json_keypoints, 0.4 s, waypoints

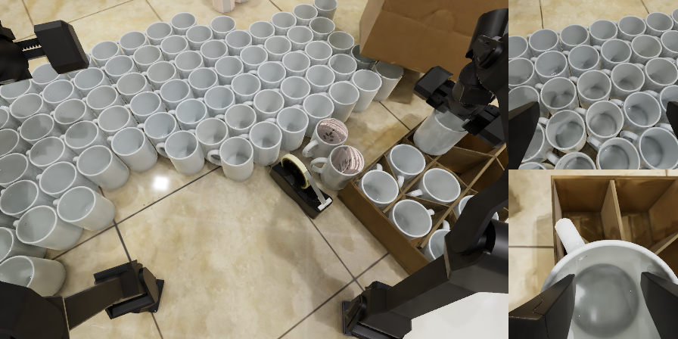R 414 -401 187, 28 -45 -85, -75 -65 10, 47. L 322 381 336, 66 32 -68, 44 -90 0, 86. Camera 32 0 642, 42 4 -91, 10 -99 1
{"right": {"points": [380.2, -346.4, 288.3, 439.0, -378.9, 183.4, 388.5, -422.4, 189.9]}, "left": {"points": [242.7, 342.4, 417.4, 345.4, 333.4, 336.3, 299.1, 428.7, 336.3]}}

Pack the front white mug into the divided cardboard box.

{"right": {"points": [380.9, -344.1, 279.1, 452.4, -365.8, 173.0, 378.0, -430.0, 181.8]}, "left": {"points": [242.6, 342.4, 417.5, 345.2, 333.3, 336.3, 299.0, 428.7, 336.3]}}
